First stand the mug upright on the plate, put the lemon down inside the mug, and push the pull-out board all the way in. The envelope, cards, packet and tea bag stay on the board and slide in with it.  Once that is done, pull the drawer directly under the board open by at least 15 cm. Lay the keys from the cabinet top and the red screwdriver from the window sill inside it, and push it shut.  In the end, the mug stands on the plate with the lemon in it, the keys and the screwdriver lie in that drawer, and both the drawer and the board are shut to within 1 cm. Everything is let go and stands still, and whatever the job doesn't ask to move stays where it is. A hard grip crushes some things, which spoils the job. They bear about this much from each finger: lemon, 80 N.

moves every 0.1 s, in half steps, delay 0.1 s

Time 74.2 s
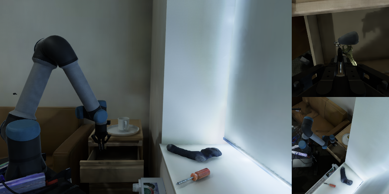C507 R430631544500600500600500496009

R488662488
R482634483
R484586487
R491540495
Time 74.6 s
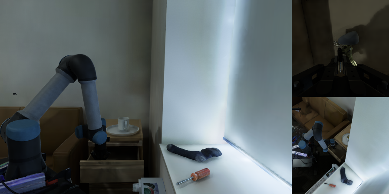C507 R427656541500600500600500496009

R496510499
hold
hold
hold
R500500500500498500514
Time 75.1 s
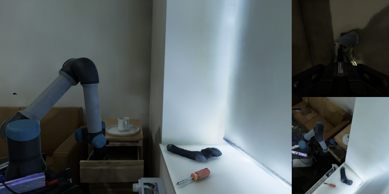C507 R427657541500600500600500496009

R500500500500498500513
R500500500500498500513
hold
hold
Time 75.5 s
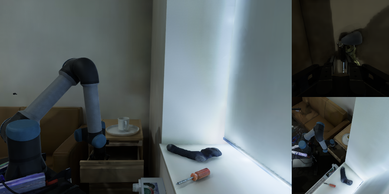C507 R427657541500600500600500497022

hold
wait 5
R500476500
R500452500
R500416500
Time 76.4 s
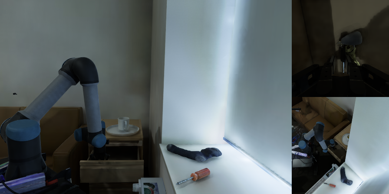C507 R427654541500600500600500497022

R500398502
R502382502
R502380500
R511384481500512500508
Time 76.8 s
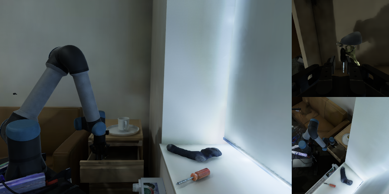C507 R427635541500600499600500497022

R520390465500522500508
R532398446500532500519
R536402439502534498512
R538406435502538498522
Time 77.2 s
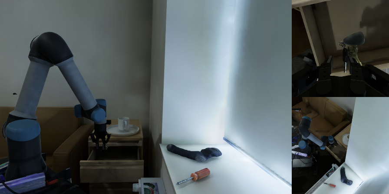C507 R431616533500600499598500481041

R536408437500538500512
R530424448500532500517
R525436457500524500508
R515464478502514498506
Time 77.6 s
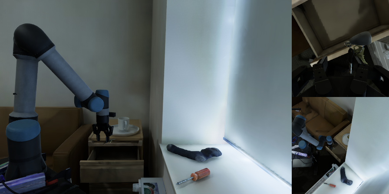C507 R437602523500600499592500462059

R508482489500506500500
hold
hold
hold
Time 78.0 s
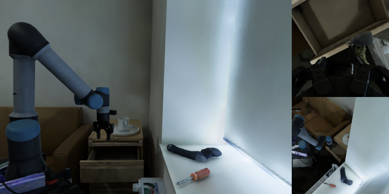C507 R438600522500600499592500460059

hold
R502498500500500500460
R502498500500500500460
R502498500500500500460
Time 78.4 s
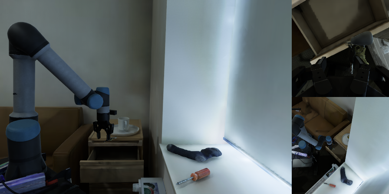C507 R438600522500600499592500460043

R502500500502500500460
R500500502502500500472
R500500500500500500483
R498500500500500500491
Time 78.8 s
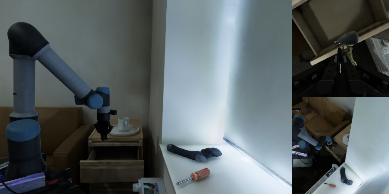C507 R438600522500600500591500460009

R500500500500500500491
R500500502500500500491
hold
hold
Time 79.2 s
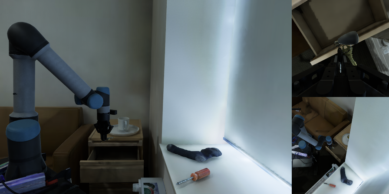C507 R438600522500600500591500459009

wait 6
R501508504
R504530517500494500491
R507560533500486500491
R507594550500478500491
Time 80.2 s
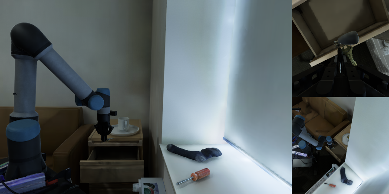C507 R438604525500600500593500463009

R501620559500474500491
R491642561500472500491
R479652558500470500491
R466656549500470500491
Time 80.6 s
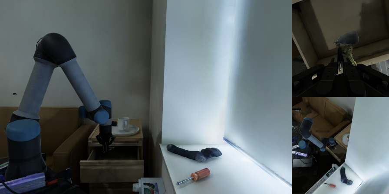C507 R437629535500600500598500479009

R458648538500472500491
R456632526500476500491
R461604514500482500491
R475564506500488500491
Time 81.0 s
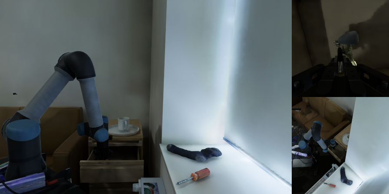C507 R430653541500600500600500494009

R490528502
R498506502
hold
hold
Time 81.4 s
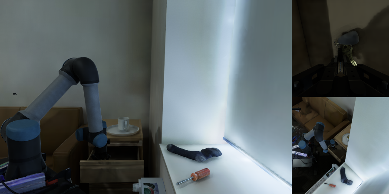C507 R428657541500600500600500497009

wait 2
R500500500500500500517
R500500500500500500517
R500500500500500500517
R500500500500500500507
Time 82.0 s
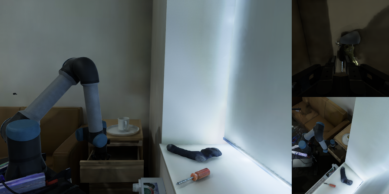C507 R428657541500600500600500497026

hold
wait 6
R500502500
R500504500
R500506500
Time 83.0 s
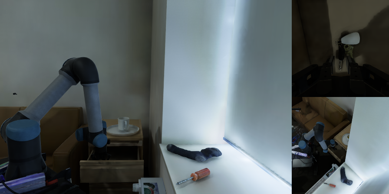C507 R428657541500600500600500497025

R500504500
R500504500
R500504500
R500504500
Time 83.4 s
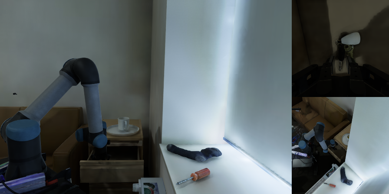C507 R428658541500600500600500497025

R500504500
R500504500
R500506500
R500504500
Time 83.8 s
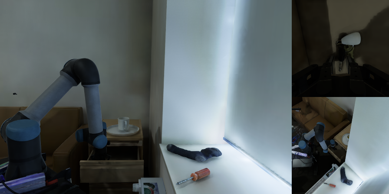C507 R428658541500600500600500497025

R500504500
R500502498
R503500496
R503498494
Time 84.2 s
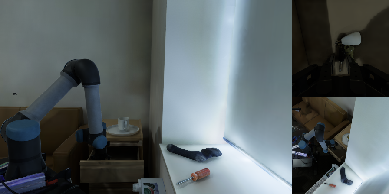C507 R428659541500600500600500497025

R501498494
R501496494
R503496494
R503496494
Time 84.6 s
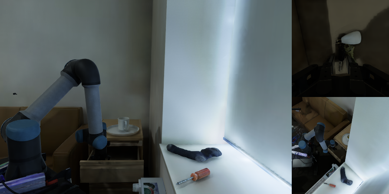C507 R429659541500600499600500497025

R503496494
R503494494
R503492492
R503492492
R503492494
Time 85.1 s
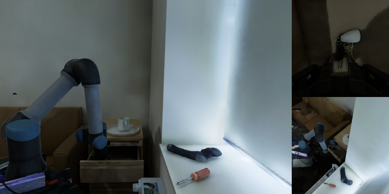C507 R429658540500600499600500497025

R503492496
R502490498
R503490496
R503490496
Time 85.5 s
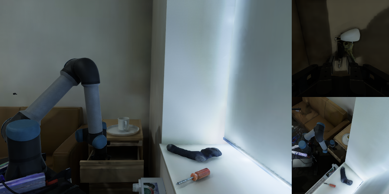C507 R429657539500600499600500497025

R503492496
R502492498
R502490498
R502490498
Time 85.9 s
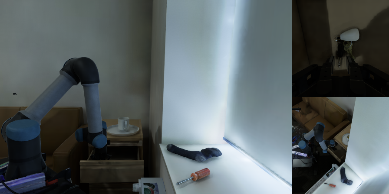C507 R429657539500600499600500497025

R500490498
R501490496
R501490496
R502490498
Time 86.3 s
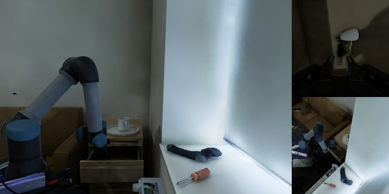C507 R429655539500600500600500497025

R502492498
R502492498
R502492498
R500492498
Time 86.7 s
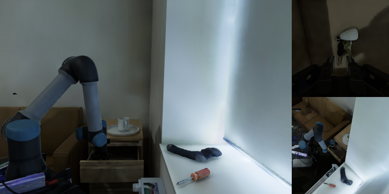C507 R429655539500600499600500497025

R500492498
R500490498
R502490498
R500490498
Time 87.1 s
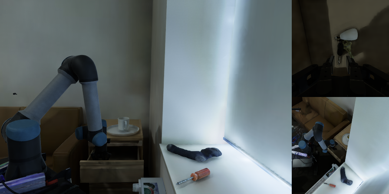C507 R429654539500600499600500497025

R500492498
R500490498
R500490498
R500490498
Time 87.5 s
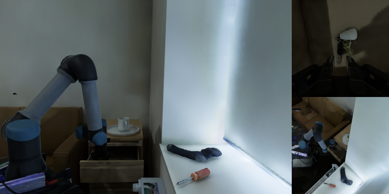C507 R429653539500600499600500497025

R500492498
R500492498
R500490498
R500490498
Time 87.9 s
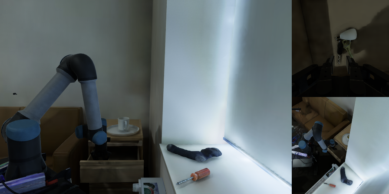C507 R429652539500600500600500497025

R500490498
R501492496
R501492496
R501492496
